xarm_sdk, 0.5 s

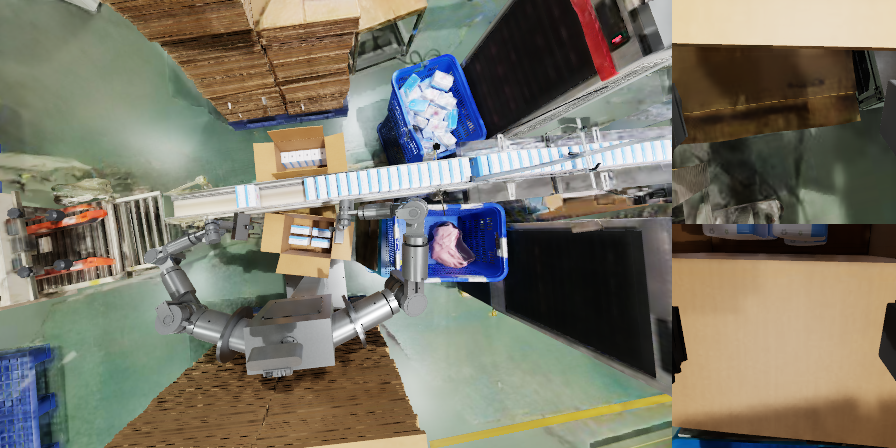R 338 -220 392, -12 14 -98, 97 -19 -15, 64. L 416 295 308, -13 -50 -86, -98 19 3, 65. Camera 336 -214 1592, 4 -1 -100, -10 -99 0
right.set_servo_cartesian([338.1, -219.6, 391.6, -171.4, -6.4, 78.0])
right.set_gripper_position(568)
left.set_servo_cartesian([416.2, 294.6, 308.4, 177.8, -31.0, -99.7])
left.set_gripper_position(576)

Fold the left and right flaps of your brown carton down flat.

right.set_servo_cartesian([332.8, -337.3, 370.8, -163.0, -20.7, 69.2])
right.set_gripper_position(564)
left.set_servo_cartesian([416.2, 294.5, 308.5, 177.8, -30.9, -99.8])
left.set_gripper_position(565)
